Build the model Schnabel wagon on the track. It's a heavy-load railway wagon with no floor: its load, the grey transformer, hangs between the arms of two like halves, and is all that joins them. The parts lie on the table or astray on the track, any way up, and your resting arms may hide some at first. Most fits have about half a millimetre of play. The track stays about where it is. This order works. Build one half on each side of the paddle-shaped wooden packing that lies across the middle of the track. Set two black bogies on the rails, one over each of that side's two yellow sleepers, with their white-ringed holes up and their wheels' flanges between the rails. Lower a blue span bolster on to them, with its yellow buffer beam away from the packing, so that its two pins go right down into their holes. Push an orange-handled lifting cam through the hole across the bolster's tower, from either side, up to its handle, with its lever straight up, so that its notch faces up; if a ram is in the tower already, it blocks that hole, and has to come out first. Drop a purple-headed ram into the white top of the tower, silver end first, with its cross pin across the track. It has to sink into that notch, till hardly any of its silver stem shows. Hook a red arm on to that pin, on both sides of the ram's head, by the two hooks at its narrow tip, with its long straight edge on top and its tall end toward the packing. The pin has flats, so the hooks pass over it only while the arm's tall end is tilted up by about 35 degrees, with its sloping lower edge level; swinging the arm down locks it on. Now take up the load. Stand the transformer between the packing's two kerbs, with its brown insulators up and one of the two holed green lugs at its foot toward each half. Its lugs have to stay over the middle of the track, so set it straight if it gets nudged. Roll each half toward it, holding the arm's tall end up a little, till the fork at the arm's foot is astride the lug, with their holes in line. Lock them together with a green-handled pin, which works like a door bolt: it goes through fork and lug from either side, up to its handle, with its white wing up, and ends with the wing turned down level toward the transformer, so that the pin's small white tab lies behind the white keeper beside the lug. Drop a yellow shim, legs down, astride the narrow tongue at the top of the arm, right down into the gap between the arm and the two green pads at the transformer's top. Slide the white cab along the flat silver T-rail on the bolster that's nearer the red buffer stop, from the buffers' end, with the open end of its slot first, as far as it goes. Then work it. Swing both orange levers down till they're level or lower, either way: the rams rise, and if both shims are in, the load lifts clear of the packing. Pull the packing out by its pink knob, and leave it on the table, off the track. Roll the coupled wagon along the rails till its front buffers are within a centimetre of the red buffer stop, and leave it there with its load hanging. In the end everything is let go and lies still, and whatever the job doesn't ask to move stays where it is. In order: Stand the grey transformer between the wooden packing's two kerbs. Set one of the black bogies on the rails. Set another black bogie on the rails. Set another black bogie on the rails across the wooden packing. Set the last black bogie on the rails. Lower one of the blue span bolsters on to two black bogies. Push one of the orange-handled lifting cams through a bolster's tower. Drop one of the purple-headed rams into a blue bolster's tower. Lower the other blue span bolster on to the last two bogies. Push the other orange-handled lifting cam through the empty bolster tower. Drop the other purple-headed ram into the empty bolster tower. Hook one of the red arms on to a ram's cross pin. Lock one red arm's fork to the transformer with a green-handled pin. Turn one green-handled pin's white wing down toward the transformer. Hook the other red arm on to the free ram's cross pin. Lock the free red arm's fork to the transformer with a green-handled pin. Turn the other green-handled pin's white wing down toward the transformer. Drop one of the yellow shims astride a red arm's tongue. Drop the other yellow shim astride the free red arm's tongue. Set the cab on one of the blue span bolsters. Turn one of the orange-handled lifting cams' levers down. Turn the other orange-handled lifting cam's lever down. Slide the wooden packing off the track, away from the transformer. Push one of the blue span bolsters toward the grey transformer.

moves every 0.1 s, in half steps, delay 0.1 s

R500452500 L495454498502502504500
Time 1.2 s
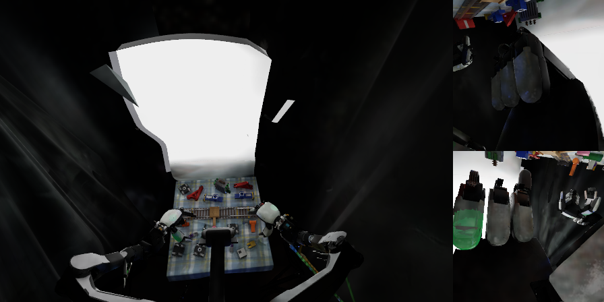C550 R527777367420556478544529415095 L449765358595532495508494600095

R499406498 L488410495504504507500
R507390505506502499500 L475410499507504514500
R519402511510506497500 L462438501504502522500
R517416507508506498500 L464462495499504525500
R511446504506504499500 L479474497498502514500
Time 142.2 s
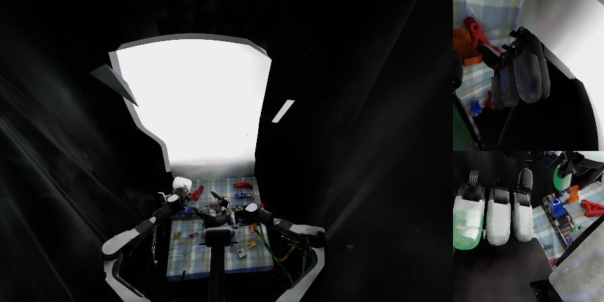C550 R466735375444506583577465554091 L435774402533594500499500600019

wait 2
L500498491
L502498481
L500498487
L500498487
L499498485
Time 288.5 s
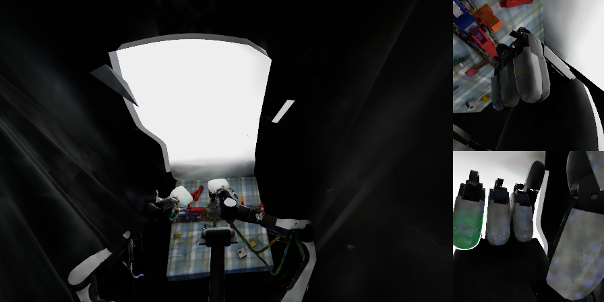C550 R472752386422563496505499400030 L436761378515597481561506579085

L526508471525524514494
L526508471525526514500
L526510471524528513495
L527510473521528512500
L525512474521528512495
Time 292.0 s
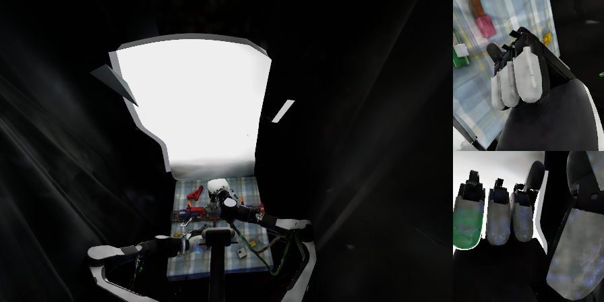C550 R471752386422563495505499400030 L460785358505593535599501483047

L499528498500500500489
L501518497
L501516497497500499495
L502514499500500500495
L500516500
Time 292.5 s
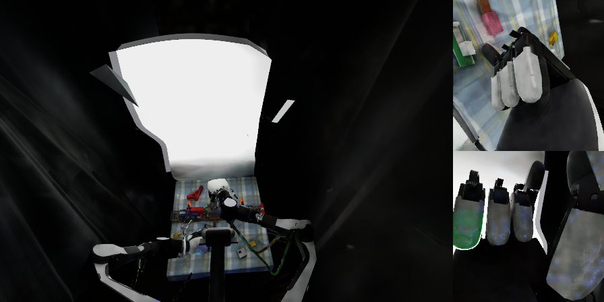C550 R471752386422563495505499400030 L460789358505593535599501483034

L500518500
L500518500
L500512500
L502506499
hold
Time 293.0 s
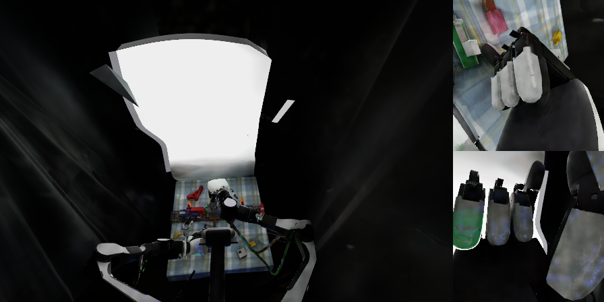C550 R471752386422563495505499400030 L460792358505593536599501483034

hold
hold
L500502500497500499468
L499500498497500499468
L500498500500500500481
L500498500500500500489
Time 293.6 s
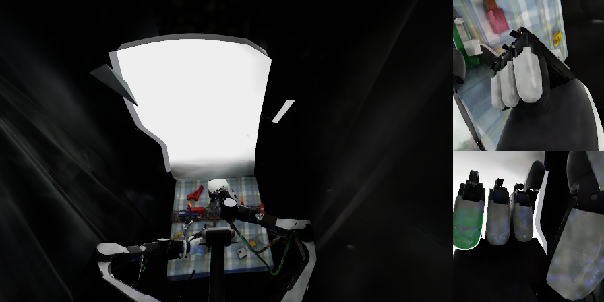C550 R471752386422563495505499400030 L460792358505594535599501484015

L500498500500500500489
L498498501500500500489
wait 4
R517504476500504496518 L500480500
R534506452501508493518 L500460500
R539506447500508491515 L502450504
R545512446500512487531 L503462514503492492490
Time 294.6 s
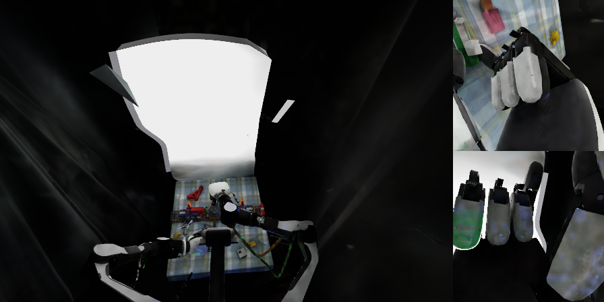C550 R475753379425566498502499400041 L460787357505594534599500483015

R547516443501516484528 L504476522500484487490
R541516444501516484521 L506488521497484486490
R534526443499514485533 L508492521499484485490
R533534445500516482529 L512494523498482483490
R533540445500516482522 L510498520496484484490
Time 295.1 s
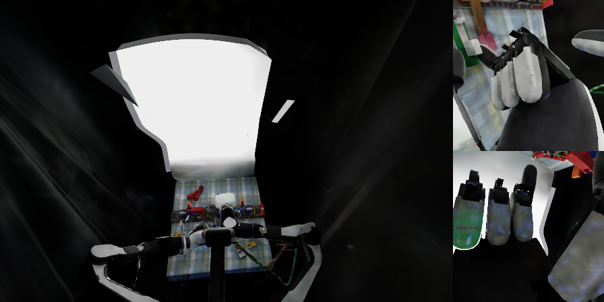C550 R485758367435575508488500401077 L461783363511593535599489498015

R527550451501512484517 L508510516497490490490
R520560454500510487512 L505522515499494494490
R518562460498510487509 L505526515498496496490
R511542472500506491507 L504520509
R504536485500502496505 L504510504
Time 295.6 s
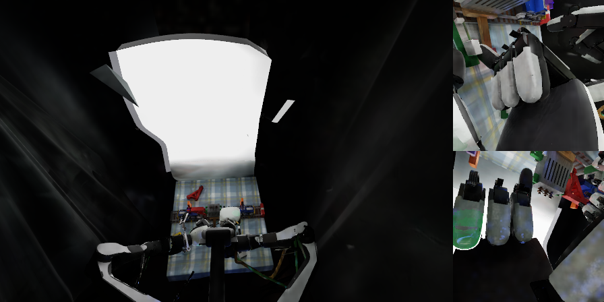C550 R491770358444582514479502402089 L462786367514593535599484504015

R502536490501500497505 L504504500
R504538491
R505532493498502496500
R504524496
R501520497
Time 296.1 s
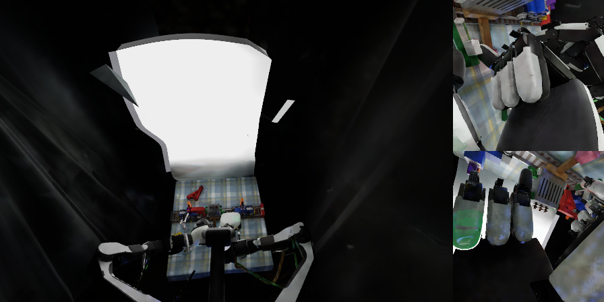C550 R492777356446583514478503402090 L462787367514593535599483504015

R501518497
R502518499
R502518499
R503516496502502499500
R501510497
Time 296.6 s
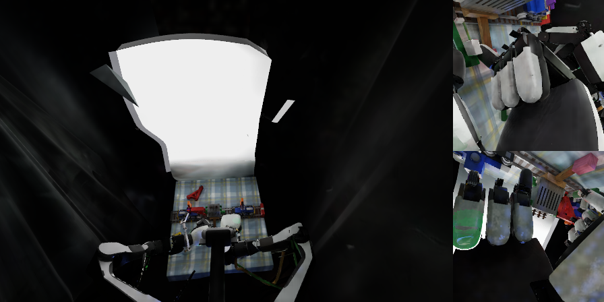C550 R492781356446583515478503403090 L462787367514593535599483504015

R499506498
hold
hold
hold
L498502501501500497490
L496504502
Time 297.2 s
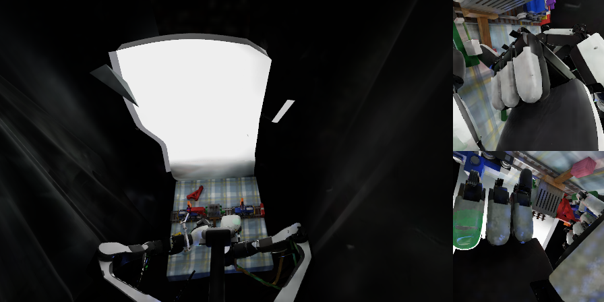C550 R492781355446583515477504403090 L462787367515593535598482504015

L496504502
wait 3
L500500500
L500502500
L500502504
L500500509
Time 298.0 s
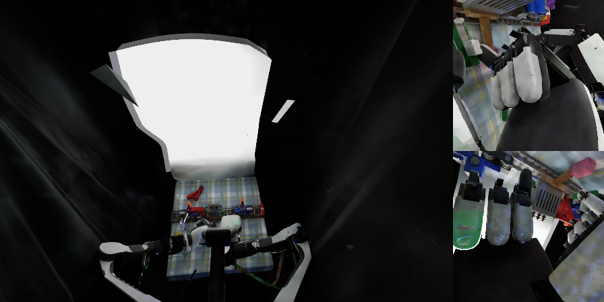C550 R492781355446583516477504403090 L462787368516592535598482504015

L499500512
L499498512
L502498513
L502496513
L501496511
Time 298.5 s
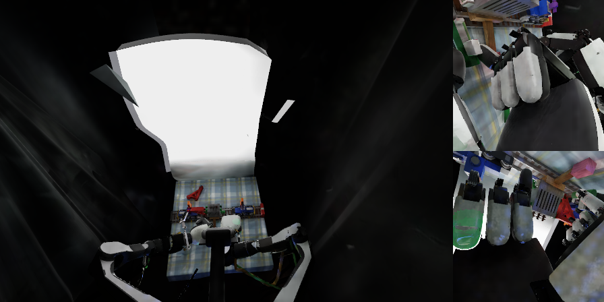C550 R492781355446583516477504403090 L462788369516593534598482504015

L499496507
L501496506
L501496506
L500496504
L500496504
L499498503
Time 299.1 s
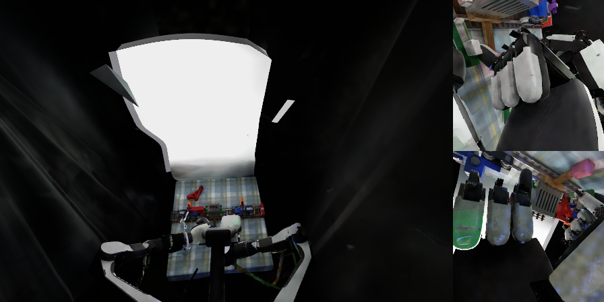C550 R492781355446583516477504403090 L462788370516593534598482504015

hold
hold
hold
hold
R495460516499496503496
R489422532497492508500
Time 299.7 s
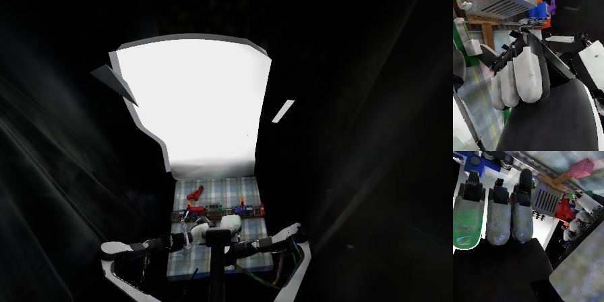C550 R492781355447584513479501402090 L462788370516592535598482504015

R479410566503486519490
R481426583504482525491
R484456584501480524484
R487472582500484522488
R490482565500488518492
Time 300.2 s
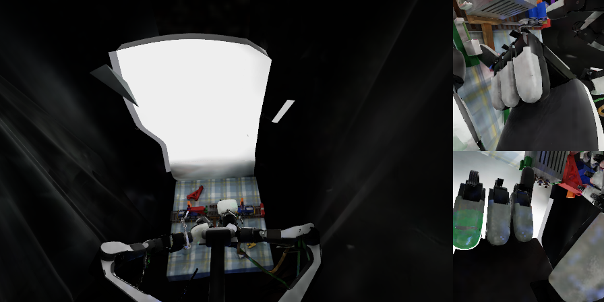C550 R485766371431572503495500400075 L462788370516592535598482504015

R486490565501488515495
R479496566500488513500
R478498564500488513500
R483498542500492509500
R487512524
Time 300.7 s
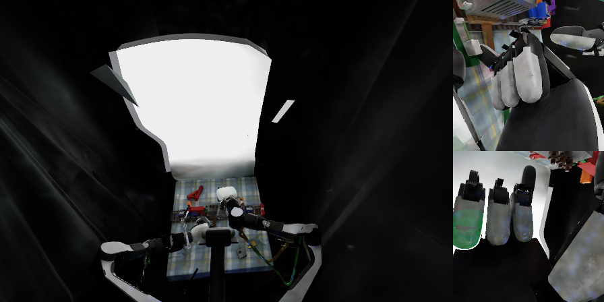C550 R482765385424565497504500400071 L462788370516592535598482504015

R490524516
R491530513
R496528509
R496520504
R498518501
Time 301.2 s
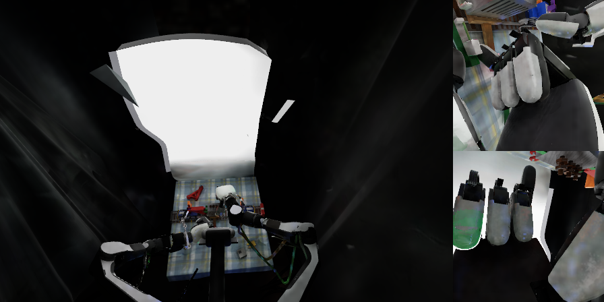C550 R480770388423564497504500400071 L462787370516592535598482504014

R497516499
R499516498
R499516498
R499514498
R497508499
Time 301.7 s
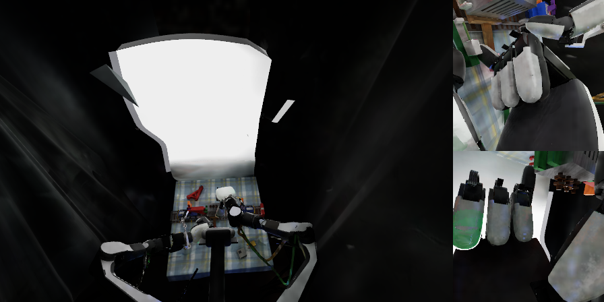C550 R480774388423564497504500400071 L462787370516592535598482504014

hold
hold
hold
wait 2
R500500500500498500460
R500500500500498500460
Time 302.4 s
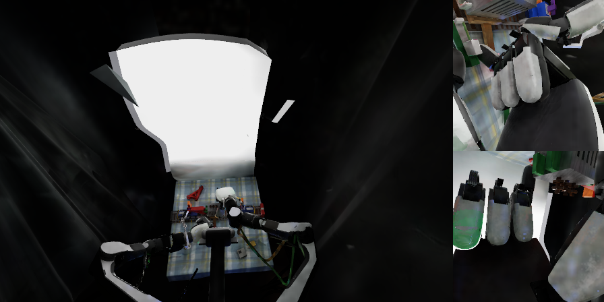C550 R479774387423564496505500400060 L462787370516592535598482504014

R503500501500500500470
R503500501500500500489
R503500501500500500489
R500500500500500500489
R504500498 L501500497
R504500496 L499500494
R504500496 L498500492
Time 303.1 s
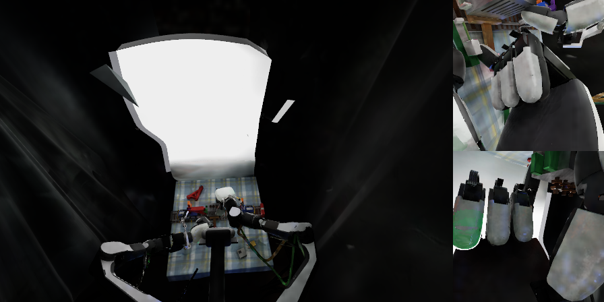C550 R479774387423564496505500400043 L462787370516592535598482504014

R504500494 L498500492
R503500496 L500500496
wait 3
L500496500
L501492502
L500490504
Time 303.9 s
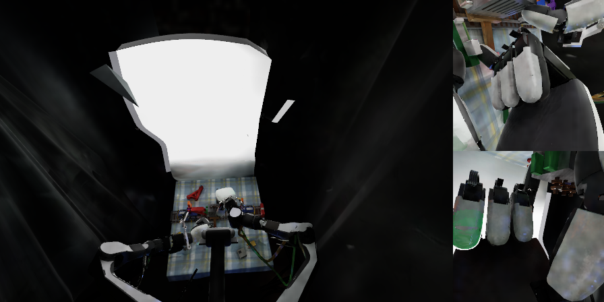C550 R480774387423564496505500400043 L462787369516592535598482504014

L504488507
L500492509
L496492511
L499494507
L502494508
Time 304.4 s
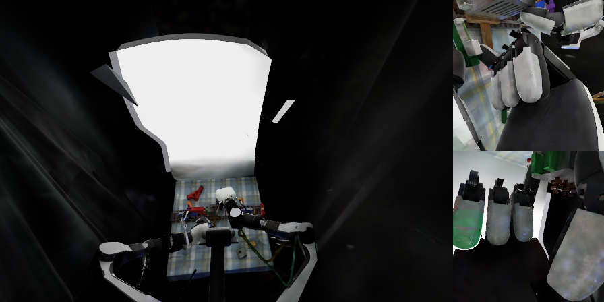C550 R480774387423564496505500400043 L462786370516593533598482504014

L504496509
L506498508
L501500506
L498502505
L496498509
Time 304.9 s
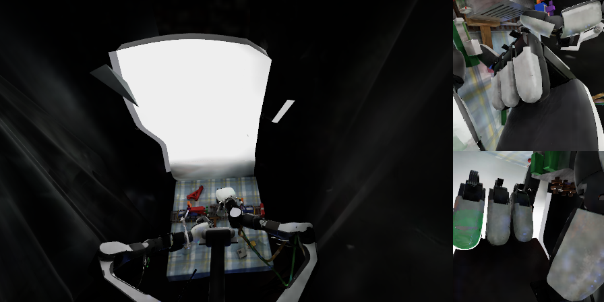C550 R480774387423564496505500400043 L462786370516593534598482504014

L492494511
L496496511
L503496510
L503498510
L500500509
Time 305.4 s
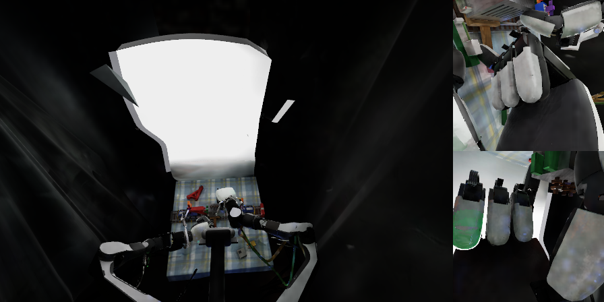C550 R480774387424564496505500400043 L462786371516593534598482503014

L498498510
R496500497 L497498508
L497498508
L497498508
L496498506
L496498506
L496498506
L496498506
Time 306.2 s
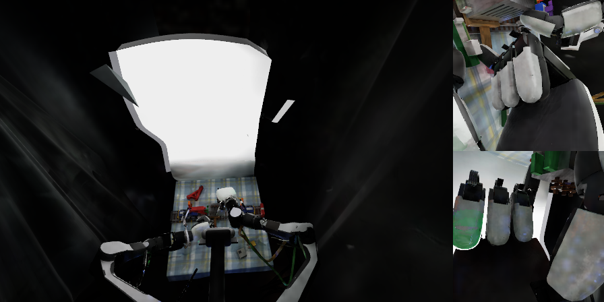C550 R481774387424565497504500400043 L463786371517593534598481503014

L496498504
L497500504
L497500504
L497500504
L496498502
L496500502
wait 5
L496498497
L497498495
L497498490
L501498488
L502500490
L501500493
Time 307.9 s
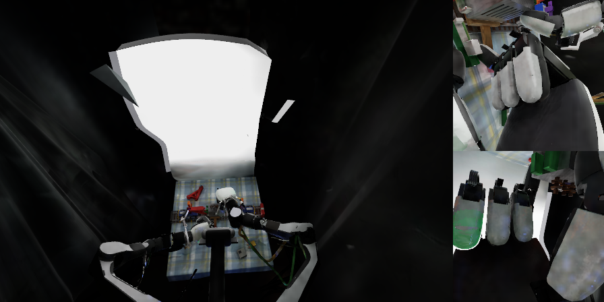C550 R480774387423564496505500400043 L462786371516592535598482504014

R504500503 L504500494
R504500503 L504500494
R504500503 L504500494
L504500494
R504502503 L504500494
L504500496
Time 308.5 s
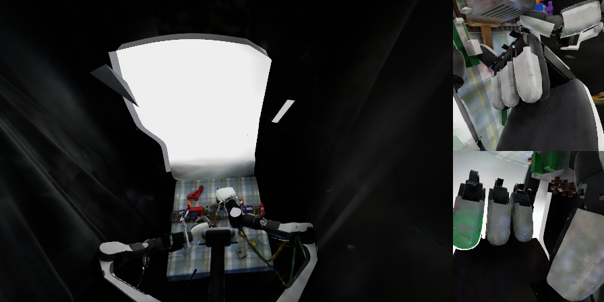C550 R480774387423564496505500400043 L462786370516592535598482504014

L504500496
L504500496
L504500496
L504502496
L504502496
L503502496
L504502498
L504502498
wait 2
L504500498
L507500496
L510500497
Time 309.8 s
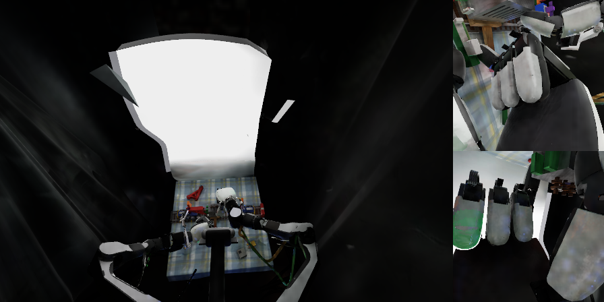C550 R480774387423564496505500400043 L462786371515593535598483504014

L511498499
L511498499
L506496499
L506496499
L504496500
